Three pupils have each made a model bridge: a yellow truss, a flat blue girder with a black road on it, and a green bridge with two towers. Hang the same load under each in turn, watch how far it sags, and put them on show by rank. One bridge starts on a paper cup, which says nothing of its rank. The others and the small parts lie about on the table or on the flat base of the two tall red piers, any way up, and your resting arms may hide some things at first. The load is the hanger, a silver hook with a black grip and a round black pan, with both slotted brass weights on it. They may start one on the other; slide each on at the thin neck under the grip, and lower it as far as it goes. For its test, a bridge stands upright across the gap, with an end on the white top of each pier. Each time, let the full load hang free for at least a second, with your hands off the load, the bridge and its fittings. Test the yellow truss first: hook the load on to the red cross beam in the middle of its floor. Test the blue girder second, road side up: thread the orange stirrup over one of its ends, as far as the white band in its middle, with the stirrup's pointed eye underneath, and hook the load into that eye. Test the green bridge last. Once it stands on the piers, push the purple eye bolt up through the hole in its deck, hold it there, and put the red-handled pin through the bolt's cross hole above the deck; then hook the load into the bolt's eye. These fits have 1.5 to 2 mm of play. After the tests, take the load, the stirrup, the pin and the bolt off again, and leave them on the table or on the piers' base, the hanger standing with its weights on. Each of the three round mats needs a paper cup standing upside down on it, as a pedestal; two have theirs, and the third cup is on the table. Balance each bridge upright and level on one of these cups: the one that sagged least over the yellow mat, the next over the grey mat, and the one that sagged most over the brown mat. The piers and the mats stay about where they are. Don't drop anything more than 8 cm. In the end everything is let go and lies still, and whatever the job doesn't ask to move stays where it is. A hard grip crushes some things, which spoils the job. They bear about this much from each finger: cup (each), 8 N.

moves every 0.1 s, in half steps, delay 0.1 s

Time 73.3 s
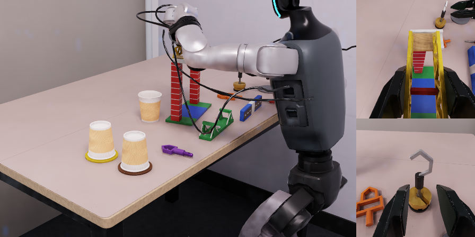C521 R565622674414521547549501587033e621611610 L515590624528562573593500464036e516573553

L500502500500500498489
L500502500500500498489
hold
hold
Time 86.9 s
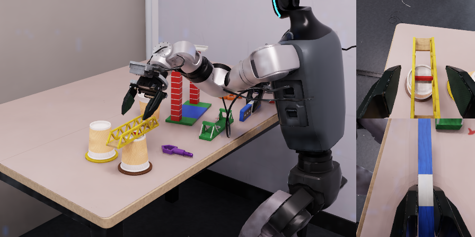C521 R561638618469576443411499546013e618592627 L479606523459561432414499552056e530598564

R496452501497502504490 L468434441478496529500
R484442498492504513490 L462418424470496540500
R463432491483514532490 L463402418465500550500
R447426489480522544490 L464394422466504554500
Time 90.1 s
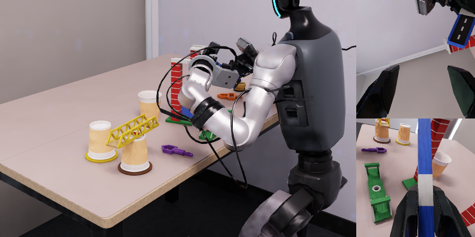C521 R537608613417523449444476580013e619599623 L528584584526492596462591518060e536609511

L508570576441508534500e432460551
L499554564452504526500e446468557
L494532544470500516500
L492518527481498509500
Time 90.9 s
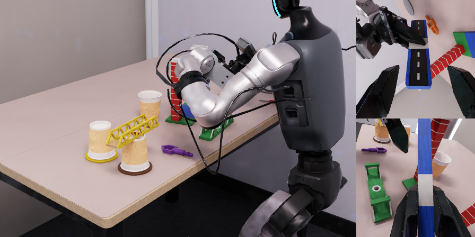C521 R537608613417523449444476580013e619599623 L532600600532541586440578485060e521600523

L488478498508496499500
L488476498508496499500
L490480499508496499500
L492490499
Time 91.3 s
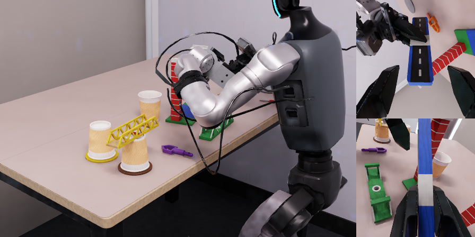C521 R537608613417523449444476580013e619599623 L531598600531539587440579486060e521600523

L496494499
hold
hold
hold
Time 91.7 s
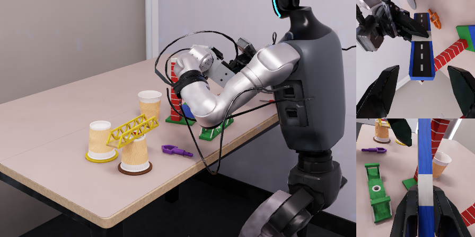C521 R537608613417523449444476580013e619599623 L530597600530538588440579486060e521600523

hold
L504506515498500500500
L508510529496498499500
L511516538494498499500
L505520535494496501500
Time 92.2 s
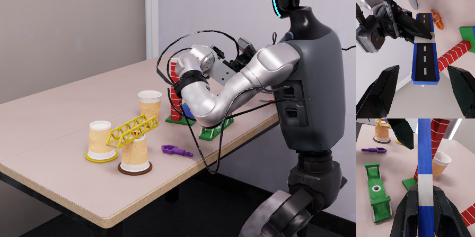C521 R537608613417523449444476580013e619599623 L532597603531538587441580486060e521601526

L503516525494498501500
L501514520
L501510518
L503510519
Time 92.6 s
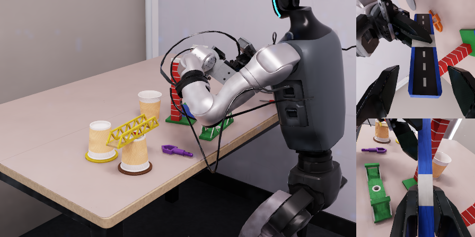C521 R537608613417523449444476580013e619599623 L533600607530540587442580484060e521602529

L500508512
L500508512
L502506514
L503506519
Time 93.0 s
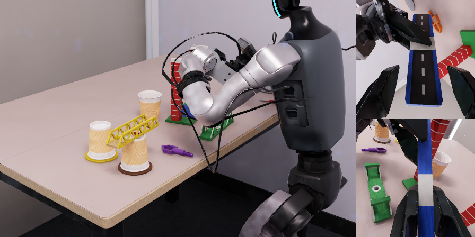C521 R537608613417523449444476580013e619599623 L533601609530540587442580483060e521603531

L502504514
L499504508499500504464
L499502504501500504464
L499500504502500502476
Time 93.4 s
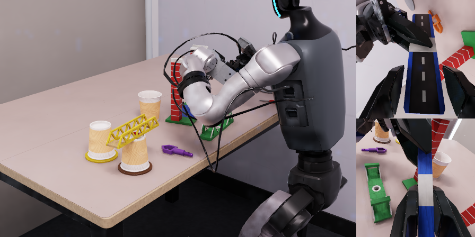C521 R537608613417523449444476580013e619599623 L534602610530540586442580483048e522603533

L500500502500500502489
L500502502500500502489
L500502502500500502489
hold
hold
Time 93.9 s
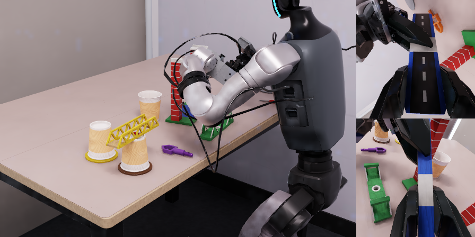C521 R537608613417523449445476580013e619599623 L534602611530540587442580483036e522603533

hold
hold
R500500500502500500526
R500500500502500500526
R500500500500500500520
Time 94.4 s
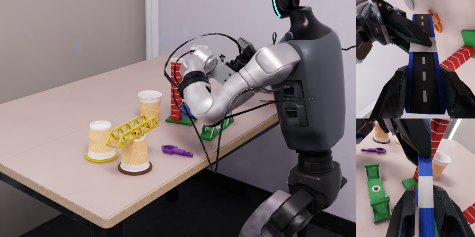C521 R537608613417523449444476579025e619599623 L534602611529541587441579483036e522603533

L500496500
L500496500
L500496500
hold
R515498510
R528494518
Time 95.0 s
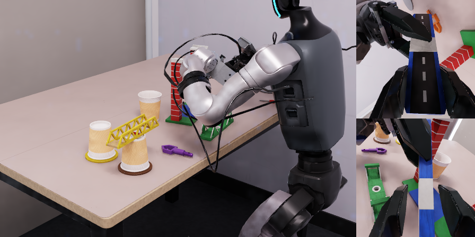C521 R537608613417523449444476579037e619599623 L534602611529541586441579483036e522603533

R539488524
R539482526
R539480526
R539480526
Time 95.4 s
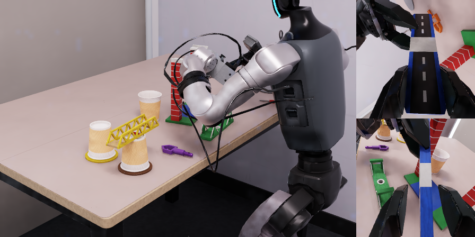C521 R543607617417524449444476580037e624596622 L534602611529540587441579483036e522603533

R534474533501504494500
R527468538502510486500
R525474554502522470500
R524482562500530460500
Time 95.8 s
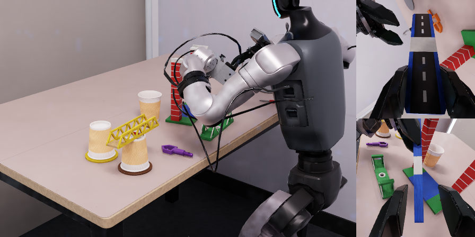C521 R549603623417530453446479581037e627590622 L534602611529540587441579483036e522603533

R522508572499542447500
R520532575500546443500
R518558575498548441500
R518572575498548443500
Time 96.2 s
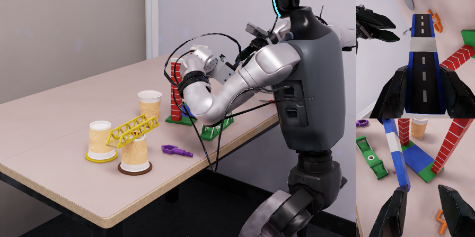C521 R552605634422556472460491591037e627579626 L534602611529540587441579483036e522603533

R520594575496554439500
R525608580497558433500
R531610571496558431500
R542608564497558431500
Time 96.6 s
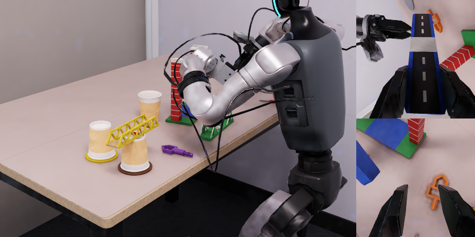C521 R551617646438578491486501599037e618577631 L534602611529540587441579483036e522603533

R542580544500546445500
R538552532502534460500
R527524522503520476500
R516510514504510488500
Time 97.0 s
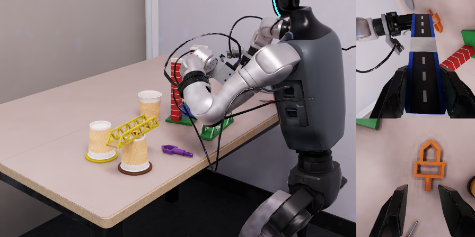C521 R555629652461592501510503599037e608581633 L534602611529540587441579483036e522603533

R509502511505504497500
R503498510
R503498510
R501496510
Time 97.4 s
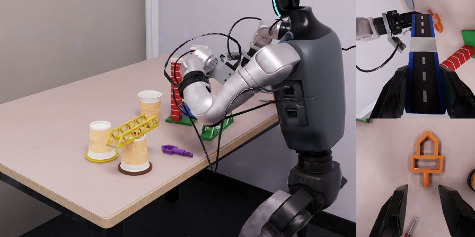C521 R557630652464593502512502599037e608582634 L534602611529540587441579483036e522603533

R501496508
R501498506
hold
hold
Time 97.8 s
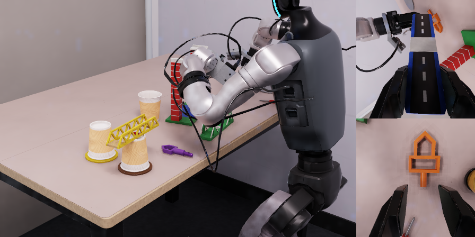C521 R557630653464593503513501599037e608582634 L534602611529540587441579483036e522603533

hold
hold
R498514502500502498500
R499526504
R500530502
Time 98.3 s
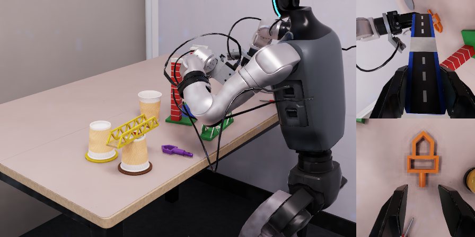C521 R557631654464593504514501599037e607582633 L534602611529540587441579483036e522603533

R502530500
R500528498
R500526498
R500522498
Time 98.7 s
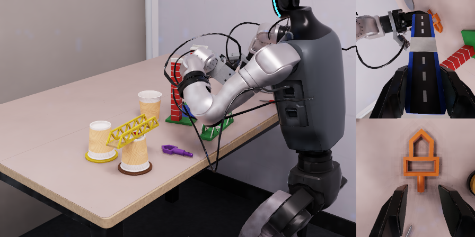C521 R556634655464593505514500599037e607584633 L534602611529540587441579483036e522603533

R500522498
R501522496
R501524496
R503520496
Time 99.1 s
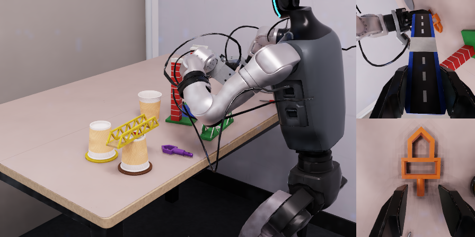C521 R556637655464593505514500599037e606586633 L534602611529540587441579483036e522603533

R503514496499500496463
R503508496499500496463
R503508494498498498476
R501506496500498498491
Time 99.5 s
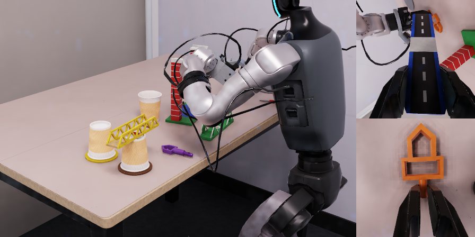C521 R556638655465594505515500599009e606586633 L534602611529540587441579483036e522603533

R501506496500498498492
R503506494498500498492
R503504494
R503504494
R503504496
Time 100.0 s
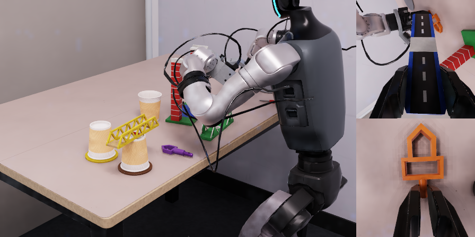C521 R556638655465594505514500599009e606586633 L534602611529540587441579483036e522604533

R503504496
R503504496
R503504496
R502504498
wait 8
R502486498 L500502484507498495490
R502470498 L500506468513496492490
R501460492495500503492 L500508445524494485490
R495454493495500509492 L499506433530494484490
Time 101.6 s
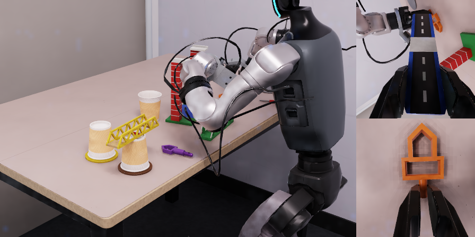C521 R557638654468595504515501599009e606586633 L534603607530535589446583486036e525606528

R488452470479502523492 L498506425535494483490
R491454450463504531492 L499504423537494483490
R492448428448504543492 L499506423537492483490
R485438417442506551492 L501506421537494483490
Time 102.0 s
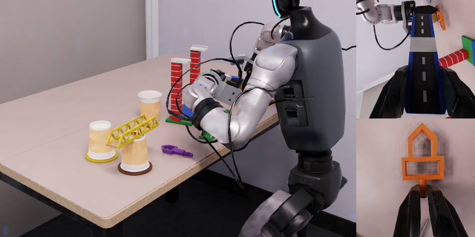C521 R559634647460591489517520597009e611585632 L533605594528512595459591501036e537612515

R482430413440506556492 L502508428532494484490
R478424410437506558492 L501512432529496484490
R480424414437508558492 L501514448520496487490
R482424413437508558492 L504514460512498489490
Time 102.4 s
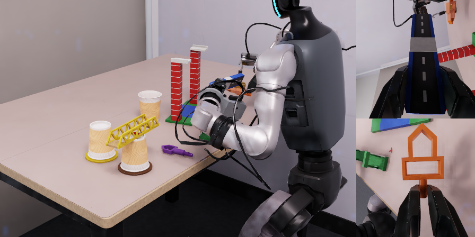C521 R560628633440571463515555582009e620587628 L533605583525490596468593517036e549615509

R486426415437508558492e546530458 L505512478505500493490
R490426416438508556492 L506510489
R491430418440508554492 L507508495
R495434419440508552492 L508508497
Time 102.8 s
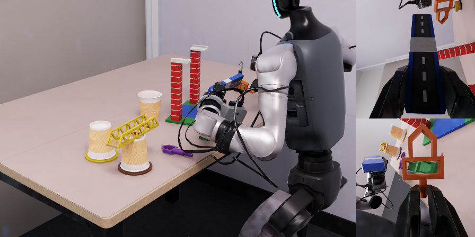C521 R560619614420526446496588547009e629594619 L532606578522483596470593523036e553615507

R497446435454506542492 L508510497
R499458451465504532492 L508510497
R493472463481500520492 L508506499
R490482470490500511492 L506504501
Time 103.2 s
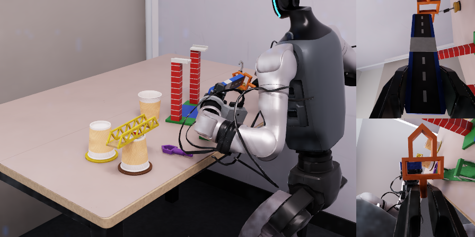C521 R559612604415493447478595523009e633601610 L533606578522484596471593523036e553615507

R491488481497498506492 L504502501
R495490489
R499492496
R498490498
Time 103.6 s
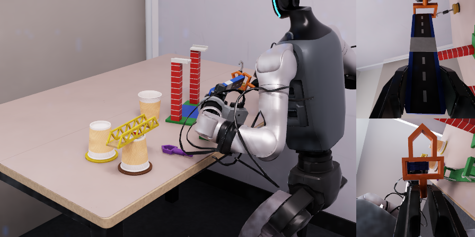C521 R558611601416490447476595521009e633602608 L533607578523484596472593522036e553615507

R498490498
R498490498
R498492498
R500496498
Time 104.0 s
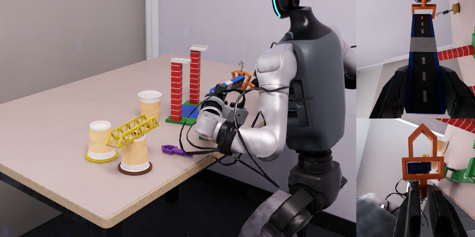C521 R558610601416489447475595520009e633602608 L533607578523484596472593522036e553615507

hold
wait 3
R499500496
R495498491
R493498491
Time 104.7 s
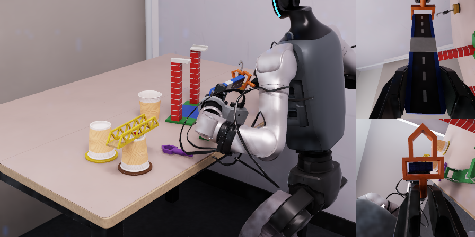C521 R558610600416489447474594520009e633602608 L533607578523484596472593522036e553615507

R495498491
R493498491
R491498489
R491500489
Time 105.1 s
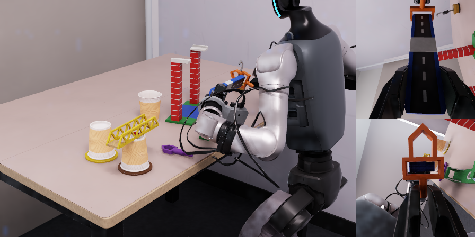C521 R557609599416489447474594520009e633602608 L533607578523484596472593522036e553615507

R491500491
R493498491
R493498491e491516489
R493498491e492516487
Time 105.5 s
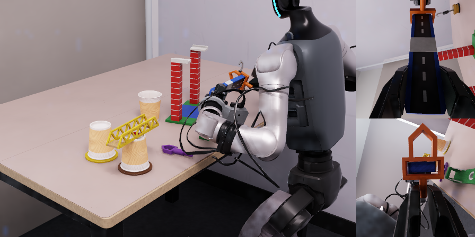C521 R556609597416489447474595520009e632604607 L533607578523484596472593522036e553615507

R493500491
R495504495
R496502497
hold
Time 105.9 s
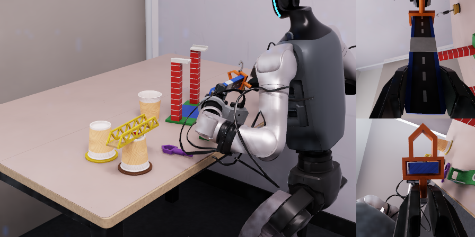C521 R555609596416488447474595519009e631606605 L533607578523484596472593522036e553615507

hold
hold
R491502491
R484502482
R482502473
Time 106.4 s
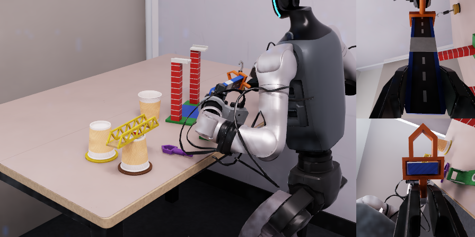C521 R554609595416488447474595520009e631606605 L533607578523484596472593522036e553615507

R480500471
R480500471502500500492
R480500471
R480498471
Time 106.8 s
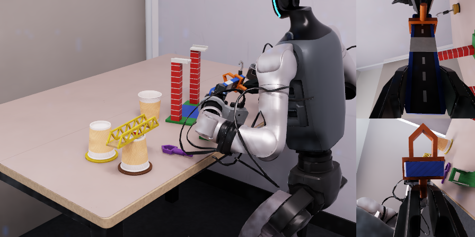C521 R551609591416489447474594521009e629609603 L533607578523484596472593522036e553615507

R478500471
R478500471
R482502473
R487502478
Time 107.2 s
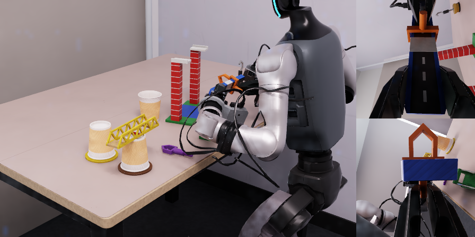C521 R547609586416489447474594521009e626611601 L533607578522484596472593522036e553615507

R488500482502498498492
R488500482
R488500482e486514482
R492498485e489512480
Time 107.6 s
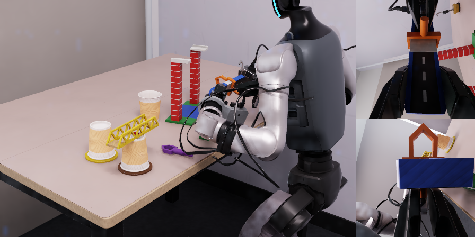C521 R545609584416490447475594522009e625613600 L533607578523484596472593522036e553615507

R492500487
R492500487
R491500489
R495500491
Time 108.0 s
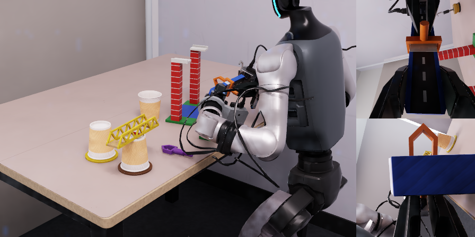C521 R544609582416490447475594522009e623614598 L533607578523484596472593522036e553615507

R497500495
R497500495
R497500495
hold
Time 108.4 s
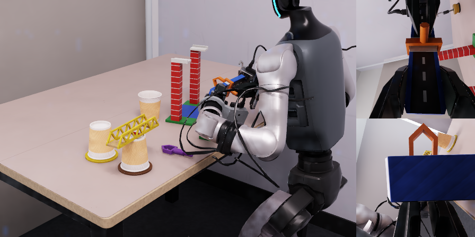C521 R543609581416490446475594522009e623615597 L533607578523484596472593522036e553615507

hold
hold
hold
R500500500500500500518
R500500500500500500518
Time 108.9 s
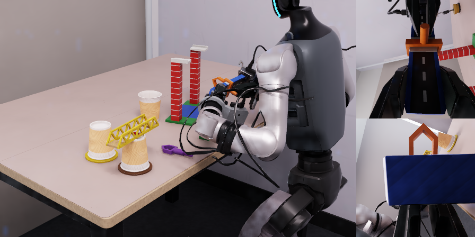C521 R543609581416490446475594522010e622615597 L533607578523484596472593522036e553615507

R500500500500500500514
hold
hold
hold
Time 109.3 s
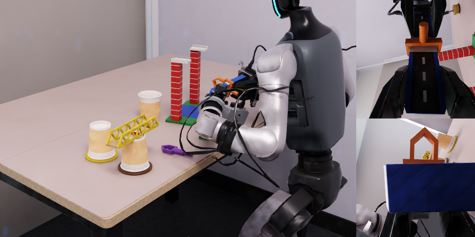C521 R543609581416490447475594522025e623614597 L533607578523484596472593522036e553615507

R515502508
R528504516
R539506526
R539502528
R540502530504502501500 L499484508495500491490
